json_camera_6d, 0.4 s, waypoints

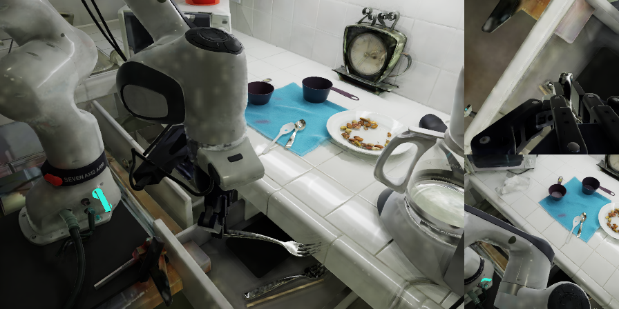R -24 134 615, -1 80 60, 28 -57 77, 15. Camera 691, 1 -80 -60
{"arm": {"position": [-0.024, 0.134, 0.615], "rotation": [-0.961, -0.171, 0.216, 0.276, -0.575, 0.770], "gripper": 0.015}}

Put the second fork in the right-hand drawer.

{"arm": {"position": [-0.004, 0.221, 0.667], "rotation": [-0.980, -0.127, 0.150, 0.197, -0.585, 0.787], "gripper": 0.000}}
